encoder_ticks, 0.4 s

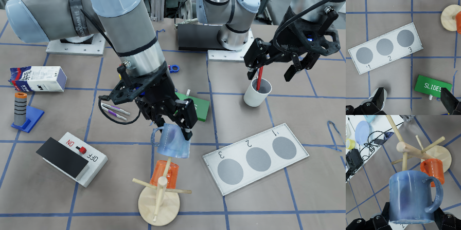R joints 108 -68 82 -134 -76 55, 655 48 308, 36 39 -85, -44 -73 -52, 68. L joints -87 -93 -84 -90 90 3, 533 269 369, 3 0 -100, 0 -100 0, 88. Camera 881 -1 772, -51 8 -86, 2 100 8
3279,1269,2983,528,1184,2670,68,1062,991,1093,1023,3069,2086,88

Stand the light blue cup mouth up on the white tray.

3289,1240,3001,537,1180,2679,27,1062,991,1093,1023,3069,2086,88
